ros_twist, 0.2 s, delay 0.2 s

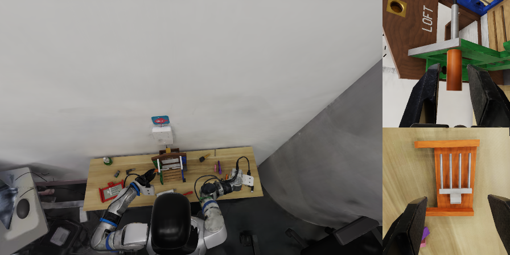R 239 -299 66, -2 -15 -99, -98 19 -1, 56. L 264 125 185, 71 -59 -38, -51 -5 -86, 24. Camera 30 -40 1205, 43 -2 -90, -1 -100 2

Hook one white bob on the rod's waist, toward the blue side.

right_twist: {linear: {x: 0.000, y: 0.000, z: 0.000}, angular: {x: 0.00, y: 0.00, z: 0.00}}
right_gripper: {position: 0.056}
left_twist: {linear: {x: -0.018, y: 0.017, z: 0.010}, angular: {x: 0.00, y: 0.00, z: 0.00}}
left_gripper: {position: 0.025}
